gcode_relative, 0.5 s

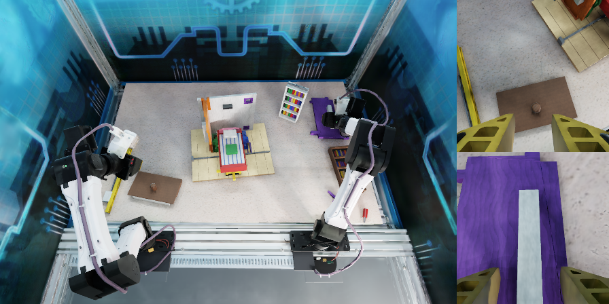R 523 -447 23, 70 1 -72, -2 -100 -4, 42. L 200 306 252, 52 -24 -82, -42 -91 0, 26. Camera -152 -7 942, 48 2 -88, 0 -100 -2

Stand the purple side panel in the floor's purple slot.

T1 G91 G1 X-0.3 Y0.6 Z-0.2 A0.0 B0.0 C0.0 S41.5
